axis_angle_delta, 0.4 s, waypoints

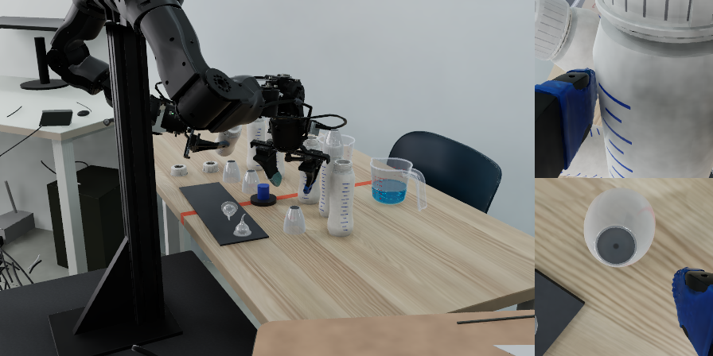R 258 -172 98, 20 16 -97, 53 -85 -3, 58. L 236 101 137, 89 -34 -30, -43 -45 -78, 47. Camera -270 -1127 508, 42 84 -34, 90 -45 0

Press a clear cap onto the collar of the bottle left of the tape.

right position: 0.0 -0.9 -2.2; rotation: -0.88 0.21 0.43 2.3; gripper: 5.9
left position: 0.0 0.0 0.0; rotation: -0.31 -0.95 -0.03 0.7; gripper: 2.8
